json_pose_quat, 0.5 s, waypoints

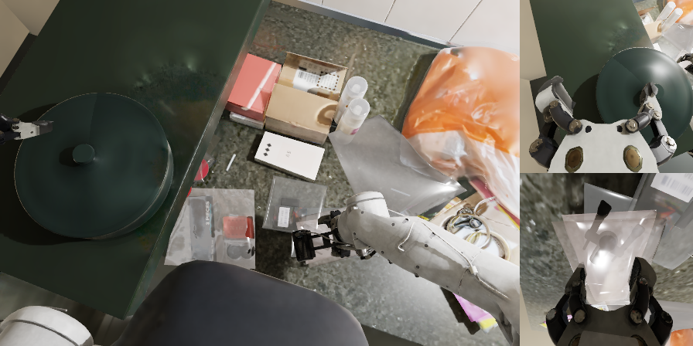R 343 -149 33, -6 13 -99, 89 46 1, 78. L 352 457 417, 75 -30 -58, -35 -94 3, 120. Camera 184 -8 987, 27 8 -96, 29 -96 0
{"right": {"position": [0.343, -0.149, 0.033], "rotation": [0.060, -0.518, -0.853, -0.040], "gripper": 0.078}, "left": {"position": [0.352, 0.457, 0.417], "rotation": [0.096, 0.877, -0.152, 0.446], "gripper": 0.120}}

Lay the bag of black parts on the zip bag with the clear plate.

{"right": {"position": [0.344, -0.151, 0.035], "rotation": [0.058, -0.515, -0.854, -0.038], "gripper": 0.096}}
